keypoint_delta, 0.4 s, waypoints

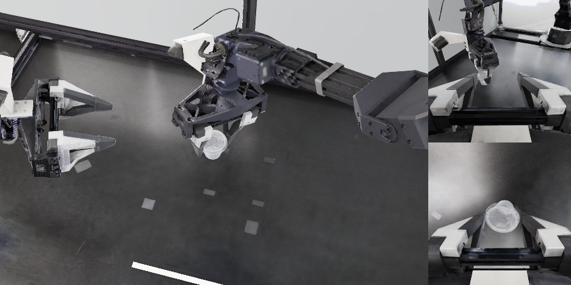R -2 896 667, -14 98 -11, 84 18 52, 49. L -157 763 605, 99 11 12, 13 -2 -99, 60. Camera 924, 0 80 60, 100 0 0

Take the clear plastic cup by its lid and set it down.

R499468497501500509499498495 L507501503500504503498504503
